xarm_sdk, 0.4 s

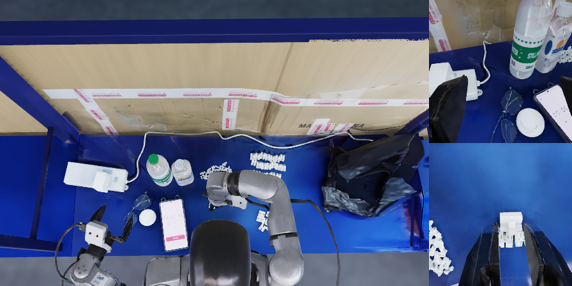R 217 11 13, -1 -1 -100, -98 18 1, 21. L 158 295 160, 90 -31 -29, -32 -95 3, 80. Camera 21 23 1112, 34 0 -94, 0 -100 0
right.set_servo_cartesian([216.7, 10.7, 13.4, 179.4, -0.5, -100.6])
right.set_gripper_position(220)
left.set_servo_cartesian([158.1, 294.7, 160.4, 174.4, -72.9, -13.2])
left.set_gripper_position(850)

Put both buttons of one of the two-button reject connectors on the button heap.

right.set_servo_cartesian([218.0, 10.9, 13.3, 179.8, -0.3, -100.6])
right.set_gripper_position(9)
left.set_servo_cartesian([158.0, 294.7, 160.5, 174.4, -72.9, -13.2])
